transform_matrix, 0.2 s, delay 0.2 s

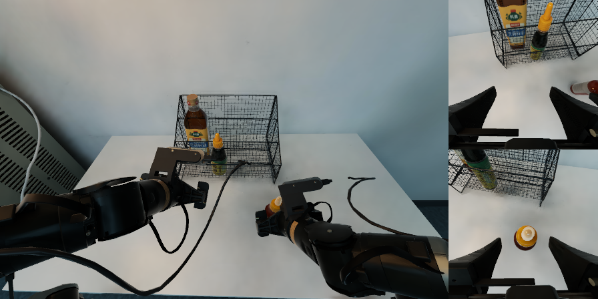R 207 -113 117, 60 9 -80, 17 -98 2, 88. L 240 127 188, 61 -9 -79, -17 -98 -2, 99. Camera 14 14 555, 69 2 -72, 1 -100 -2
right matrix: 0.783 0.172 0.598 0.207 0.148 -0.985 0.090 -0.113 0.604 0.019 -0.796 0.117; gripper: 0.088
left matrix: 0.775 -0.172 0.608 0.240 -0.148 -0.985 -0.090 0.127 0.615 -0.020 -0.788 0.188; gripper: 0.099

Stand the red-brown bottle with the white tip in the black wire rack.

right matrix: 0.787 0.176 0.591 0.223 0.145 -0.984 0.100 -0.110 0.599 0.007 -0.800 0.090
left gripper: 0.100
